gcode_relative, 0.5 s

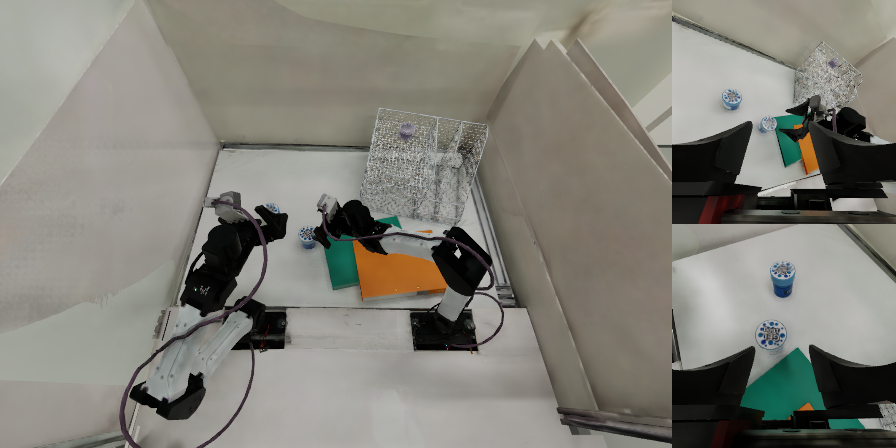R 298 100 123, 40 83 -38, 91 -42 3, 87. L 218 225 311, 95 -23 -22, -10 -86 50, 88. Camera -164 51 966, 49 -1 -87, 0 -100 1

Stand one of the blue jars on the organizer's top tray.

T1 G91 G1 X0.3 Y-0.2 Z-0.1 A0.3 B-0.3 C0.1 S87.5
